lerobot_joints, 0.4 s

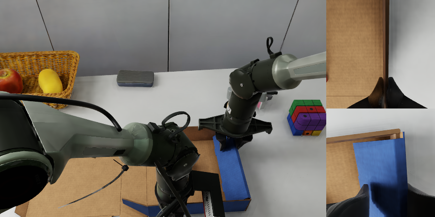R joints 27 116 -67 -4 42 37, 328 -141 49, 5 2 -100, -11 -99 -2, 31. L joints -62 112 -64 3 45 28, 173 11 44, 3 1 -100, -100 0 -3, 2. Camera -85 41 652, 66 -3 -75, -5 -100 0
{"right_j1.pos": 26.8, "right_j2.pos": 115.8, "right_j3.pos": -66.8, "right_j4.pos": -3.8, "right_j5.pos": 41.6, "right_j6.pos": 36.6, "right_grip.pos": 31, "left_j1.pos": -62.2, "left_j2.pos": 111.6, "left_j3.pos": -63.6, "left_j4.pos": 2.6, "left_j5.pos": 44.9, "left_j6.pos": 27.5, "left_grip.pos": 2}

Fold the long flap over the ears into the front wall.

{"right_j1.pos": 25.8, "right_j2.pos": 118.1, "right_j3.pos": -65.4, "right_j4.pos": -5.0, "right_j5.pos": 39.6, "right_j6.pos": 30.9, "right_grip.pos": 12, "left_j1.pos": -62.1, "left_j2.pos": 111.7, "left_j3.pos": -63.6, "left_j4.pos": 2.6, "left_j5.pos": 44.9, "left_j6.pos": 27.6, "left_grip.pos": 0}
